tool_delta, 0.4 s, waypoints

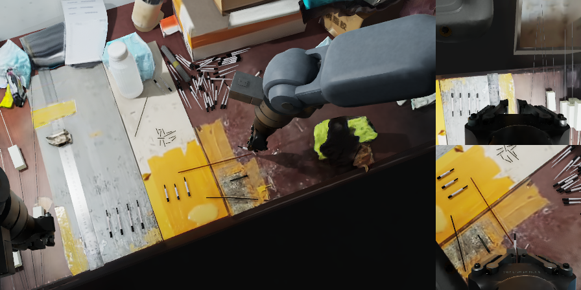R 72 906 392, -16 99 2, 29 3 96, 3. L -304 807 160, 0 100 0, -96 0 -27, 15. Camera 944, 0 92 40, 100 0 0

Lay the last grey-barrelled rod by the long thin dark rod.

R567419517486507592497 L500500500500500500502
